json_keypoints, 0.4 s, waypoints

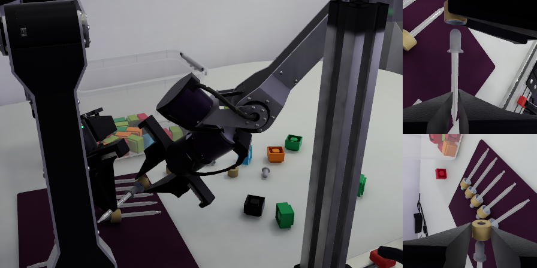R 285 120 82, 60 44 -67, -53 -40 -75, 21. L 244 196 85, -39 -28 -88, -70 -52 48, 5. Camera -355 355 518, 79 -42 -46, -47 -88 0
{"right": {"points": [212.5, 66.7, 161.7, 295.7, 127.7, 97.0, 273.9, 111.5, 66.6]}, "left": {"points": [291.1, 229.8, 190.1, 235.4, 189.7, 90.8, 253.0, 202.7, 78.9]}}

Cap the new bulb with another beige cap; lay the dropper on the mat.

{"right": {"points": [206.3, 78.3, 162.8, 283.7, 135.4, 90.4, 273.1, 127.4, 75.5]}, "left": {"points": [291.1, 229.9, 190.1, 237.2, 190.9, 89.7, 251.2, 201.4, 80.1]}}
